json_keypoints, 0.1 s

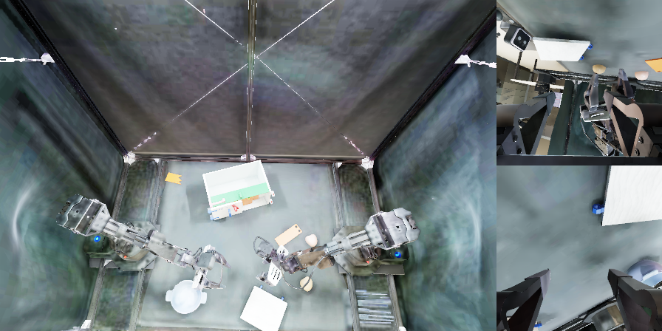R -92 -68 86, -5 59 -80, -85 40 35, 61. L -126 73 146, -26 -85 -46, 96 -22 -16, 61. Camera -238 6 1242, 46 0 -89, 2 -100 2
{"right": {"points": [-86.4, -139.3, 182.1, -57.8, -84.3, 71.7, -126.1, -51.6, 99.9]}, "left": {"points": [-94.5, 174.4, 201.6, -87.3, 64.3, 139.6, -165.2, 81.7, 152.3]}}

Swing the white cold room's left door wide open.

{"right": {"points": [-88.9, -146.5, 192.3, -60.4, -91.3, 82.0, -127.5, -57.2, 111.3]}, "left": {"points": [-90.9, 173.4, 205.6, -98.1, 68.0, 143.8, -144.9, 77.1, 152.6]}}
